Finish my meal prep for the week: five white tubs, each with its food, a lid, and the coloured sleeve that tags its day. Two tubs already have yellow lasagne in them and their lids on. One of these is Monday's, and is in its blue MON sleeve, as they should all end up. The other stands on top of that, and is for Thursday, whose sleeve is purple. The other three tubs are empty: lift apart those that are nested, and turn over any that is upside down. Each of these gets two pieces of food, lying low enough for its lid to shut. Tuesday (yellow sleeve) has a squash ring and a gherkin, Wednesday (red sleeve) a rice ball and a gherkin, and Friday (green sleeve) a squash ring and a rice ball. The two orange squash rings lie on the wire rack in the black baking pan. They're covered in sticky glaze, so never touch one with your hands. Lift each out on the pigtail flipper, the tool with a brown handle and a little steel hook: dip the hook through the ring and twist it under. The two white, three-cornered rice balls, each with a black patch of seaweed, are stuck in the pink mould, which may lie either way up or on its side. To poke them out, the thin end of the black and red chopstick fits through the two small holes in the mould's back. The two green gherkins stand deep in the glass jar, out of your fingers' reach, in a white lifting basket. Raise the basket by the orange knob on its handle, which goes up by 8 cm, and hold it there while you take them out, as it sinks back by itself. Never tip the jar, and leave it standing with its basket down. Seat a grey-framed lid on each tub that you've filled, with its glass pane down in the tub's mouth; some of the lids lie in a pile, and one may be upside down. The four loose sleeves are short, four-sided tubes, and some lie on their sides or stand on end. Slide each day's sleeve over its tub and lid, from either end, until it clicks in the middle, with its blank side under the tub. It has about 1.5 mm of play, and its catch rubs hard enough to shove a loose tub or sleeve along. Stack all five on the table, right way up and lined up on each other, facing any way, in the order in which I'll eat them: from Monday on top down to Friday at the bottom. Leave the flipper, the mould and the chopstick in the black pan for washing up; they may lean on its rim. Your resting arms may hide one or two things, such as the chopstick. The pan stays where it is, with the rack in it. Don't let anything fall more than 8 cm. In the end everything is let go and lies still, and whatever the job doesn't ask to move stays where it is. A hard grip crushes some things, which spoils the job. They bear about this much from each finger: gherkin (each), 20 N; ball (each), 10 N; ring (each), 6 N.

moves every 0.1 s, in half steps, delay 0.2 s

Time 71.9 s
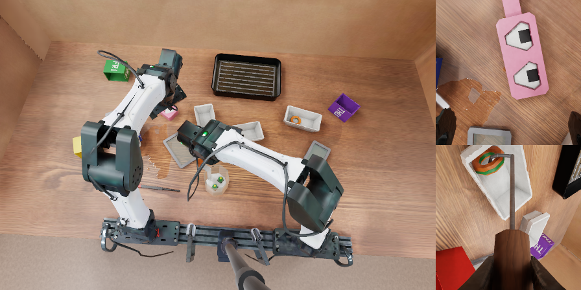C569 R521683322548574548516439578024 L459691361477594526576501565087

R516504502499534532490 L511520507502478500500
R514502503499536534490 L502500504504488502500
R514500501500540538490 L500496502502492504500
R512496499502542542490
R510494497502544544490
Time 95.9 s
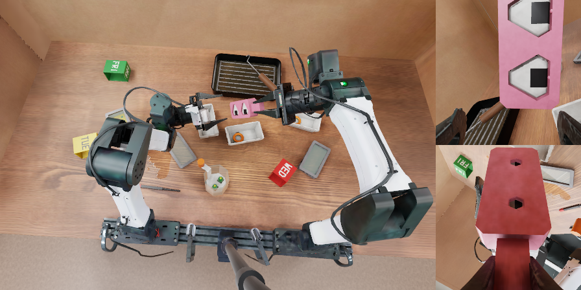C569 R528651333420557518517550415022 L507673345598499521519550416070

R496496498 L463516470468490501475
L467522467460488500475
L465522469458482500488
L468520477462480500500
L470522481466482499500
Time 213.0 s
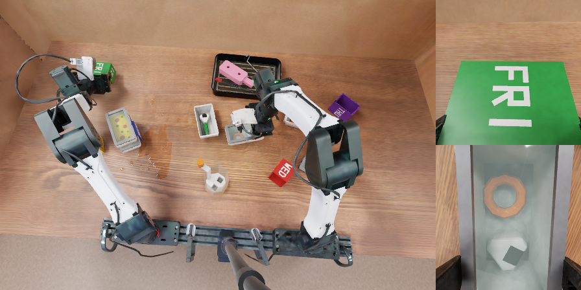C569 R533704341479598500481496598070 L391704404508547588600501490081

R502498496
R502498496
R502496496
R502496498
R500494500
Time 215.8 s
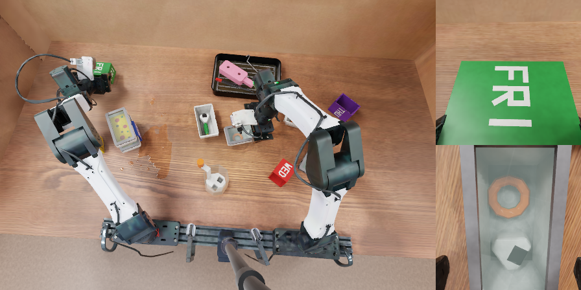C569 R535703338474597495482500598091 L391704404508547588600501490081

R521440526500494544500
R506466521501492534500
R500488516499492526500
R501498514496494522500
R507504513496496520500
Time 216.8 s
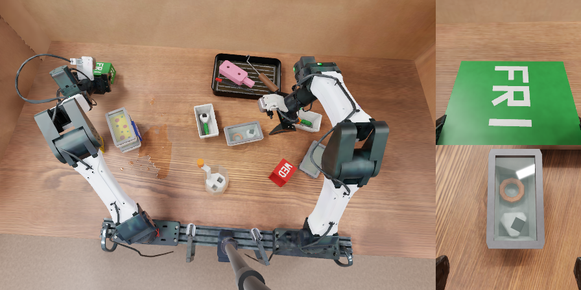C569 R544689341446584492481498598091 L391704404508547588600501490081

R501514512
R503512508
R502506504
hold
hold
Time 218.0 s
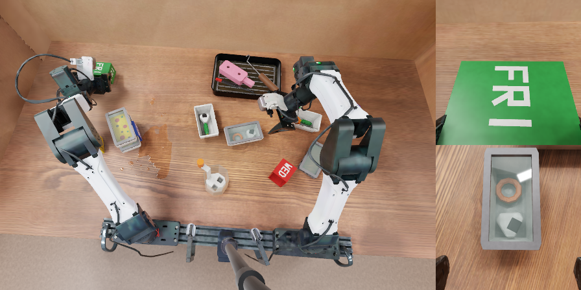C569 R544692344444583492481496598091 L391704404508547588600501490081

R486546479494498499500
R484538480494498499500
R482534480494498499500
R482530484494500499500
R482532486492500499500
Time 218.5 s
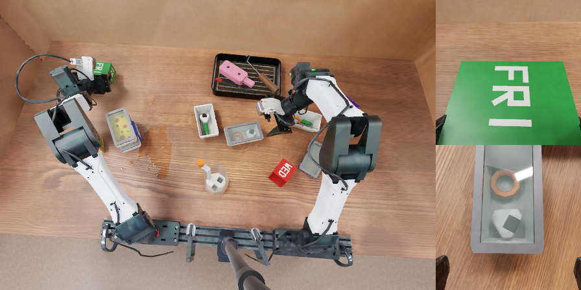C569 R543698343445583492480496598091 L391704404508547588600501490081

R484532485492500499500
R484532485492500499500
R486524483492500499500
R488520483492500499500
R488516483494500499500
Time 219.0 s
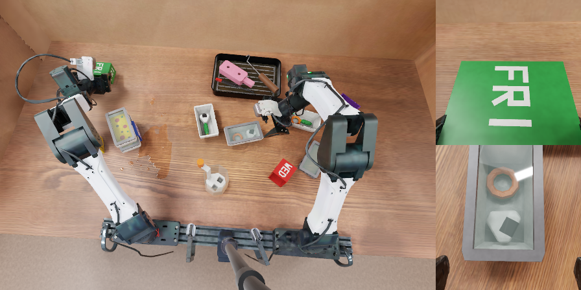C569 R542701344445583492480496598091 L391704404508547588600501490081

R488516483494500499500
R488516483494500499500
R488514483494500499500
R493510487
R497506494
hold
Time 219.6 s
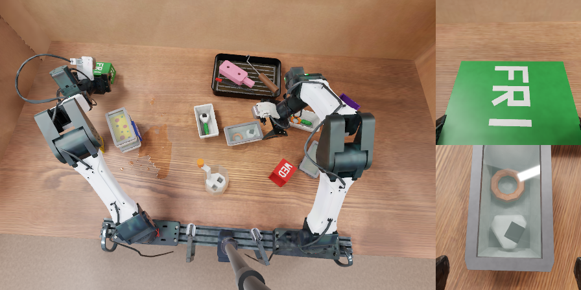C569 R540703342445583489479499598091 L391704404508547588600501490081

hold
hold
R498508498
R496514496
R495518494
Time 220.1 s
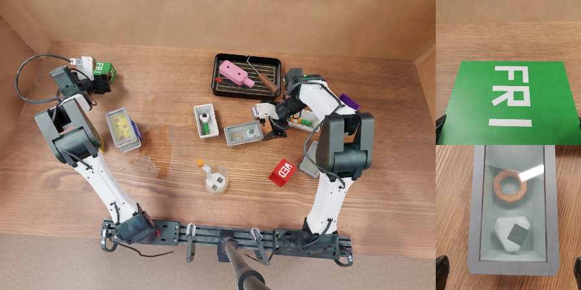C569 R540704342445583490480499598091 L391704404508547588600501490081

R496516496
R496516498
R494518501
R494520499
R496516498
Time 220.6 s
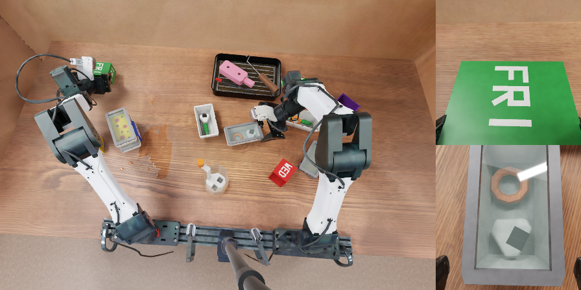C569 R539707341445583490480498598091 L391704404508547588600501490081

R500512496
R500506498
R500506498
R500504500
R500504500
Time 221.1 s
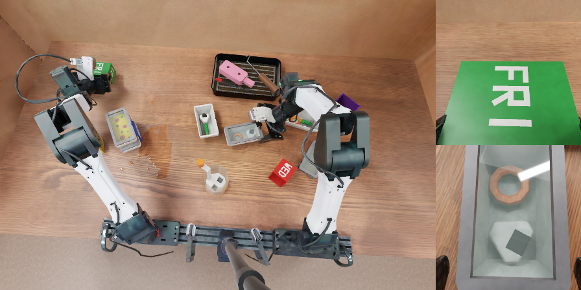C569 R539708341445583490480499598091 L391704404508547588600501490081

R500504500
hold
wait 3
R500500500500500500460
R502500502500500500460
R500500502500500500460
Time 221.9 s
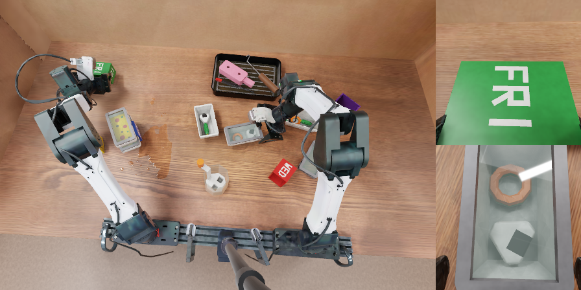C569 R539709341445583489480499598070 L391704404508547588600501490081

R502500500500500500460
R502500500500500500460
L509474491500508500490
L520448480500514500490
L526426475502518502490
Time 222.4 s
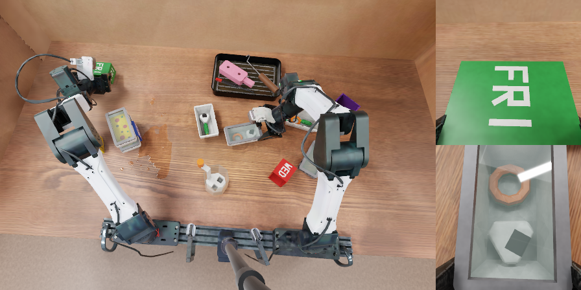C569 R539709341445583489480499598070 L391704403509548587600500490081

R500490504 L537408472507528505490
R499480506 L549410465509534505490
R499472510 L552428461507536505490
R495436511504506502490 L567436449507542505490
R491400509506510503490 L578434440507548505490
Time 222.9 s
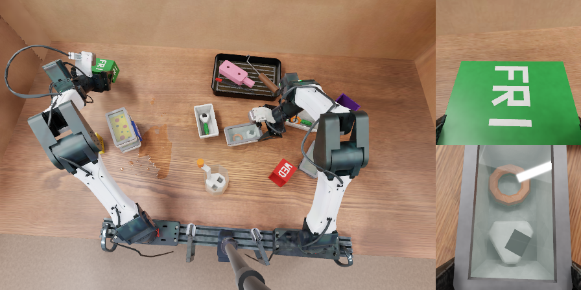C569 R539709340446583487480502598070 L400692397523549584597497475081

R485380508508516503490 L580436438509550505490
R481362510517518504490 L577438442513548507490
R477362510519520506490 L569450449513544505490
R471376495515522507490 L571468447511542505490
R464392481513522507490 L573476444510542503490
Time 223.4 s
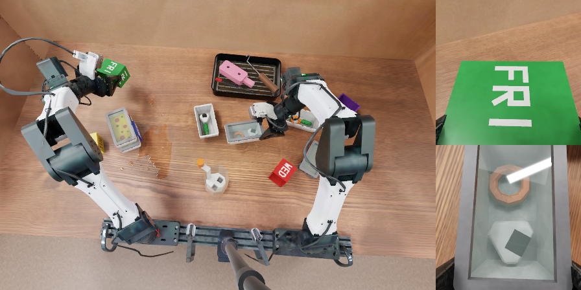C569 R538696339447584489487504599070 L413682385544550575587496451081

R461404470509522507490 L575480446510540503490
R455430454505522508490 L579480448512542503490
R450452445505524506490 L583482445512542503490
R450464439503522506490 L579484448512542503490
R468466457501518506490 L579486446512542503490
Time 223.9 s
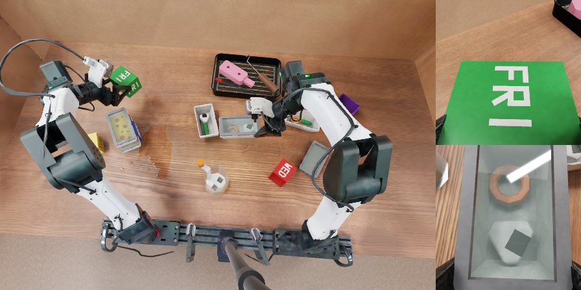C569 R531685333446584499499500600070 L426680374560550563574495433081

R486464481501514506490 L579488446514542503490
R496468496505510506490 L575488446514540501490
R496470498507506505490 L577488446514540501490
R496470498509502505490 L577488446514542499490
R496468498509502507490 L575488448514540499490
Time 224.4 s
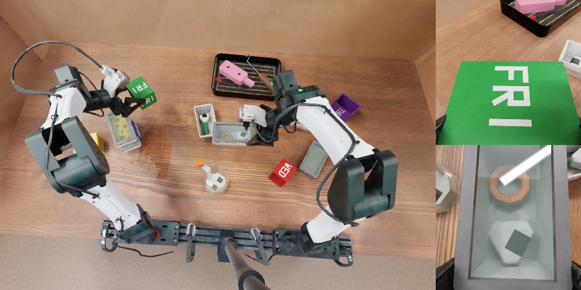C569 R527685327446584500506503600070 L440680363573550547557495418081

R496472498509500505490 L573488448516540498490
R496480498505500506490 L575488444516540498490
R496492498 L573488446514538497490
R496498498 L573490446514538497490
L573490444512538497490
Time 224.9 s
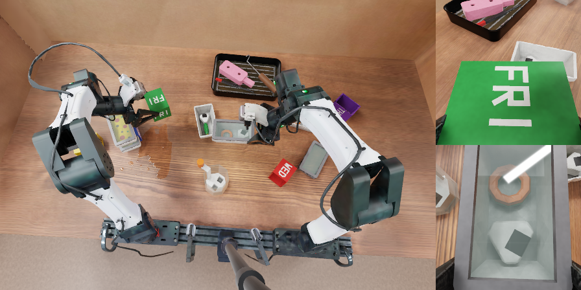C569 R527681327445583504507499600070 L455680351582550528535496406081

L571492445512536495490
L571492445512536495490
L571492445510536495490
L567492447508534495490
L547494463508524495490
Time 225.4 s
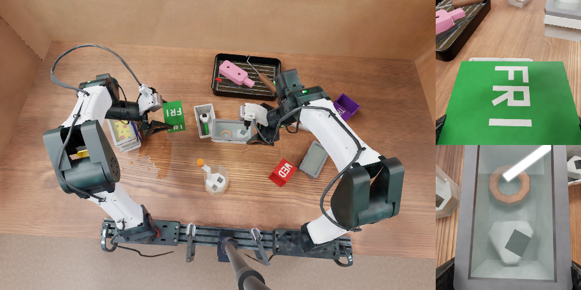C569 R527681327444583504507500600070 L469679340587549509512498401081

L539494472506518495490
L538494476504514496490
L542494476502512496490
L536494480502510496490
L531494485500508496490
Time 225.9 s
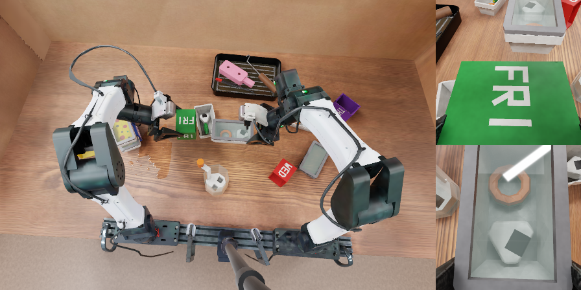C569 R527681327444583504507500600070 L477679334587549499498500400081

L525496487498506496490
L523496488495504494490
L523496488496504496490
L525496487498504496490
L523496488498504496490
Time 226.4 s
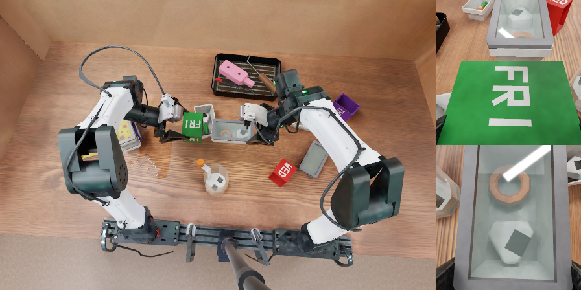C569 R527681327444583504507500600070 L481679332587549495494501400081

L515496488495502494490
L509496493495502494490
L508496495495500494490
L508496497
L508496497
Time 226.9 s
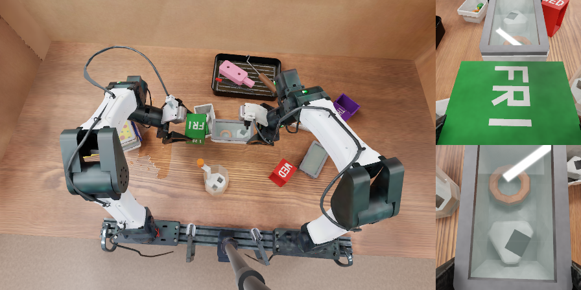C569 R527681327444583504507500600070 L483679331587549494492502400081

L508496495
L506498497
L504498498
hold
hold
hold
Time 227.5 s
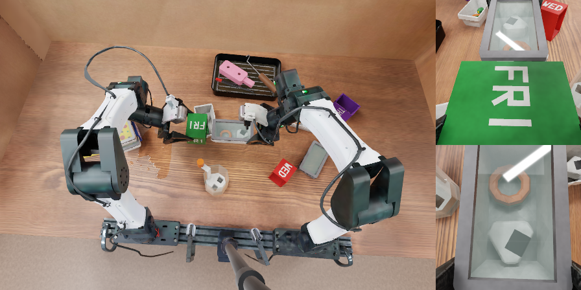C569 R527681327444583504507500600070 L484678331588547493492501400081

hold
L506504497
L512506495500502500490
L518504494
L520498498
L520496500
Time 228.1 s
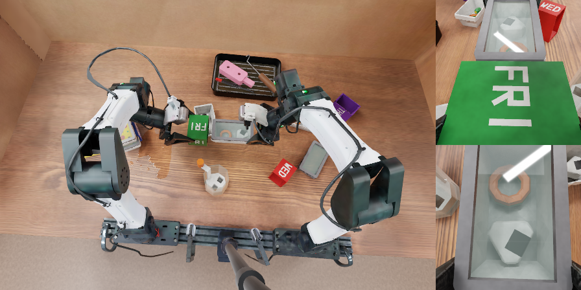C569 R527681327444583504507500600070 L486679330588547492491500400081

L520492498
L516494498
L514496499
L508502499
L504506500
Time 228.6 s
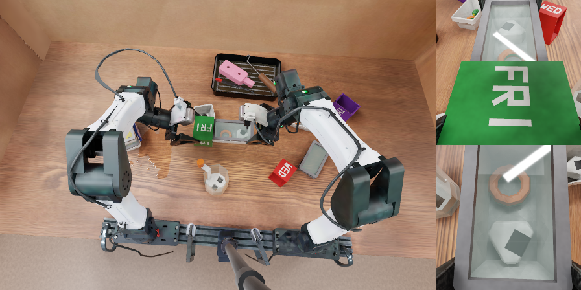C569 R527681327444583504507500600070 L490680330588547492491500400081

L502508500
L500512500
L500514500
L500510500
L500508500
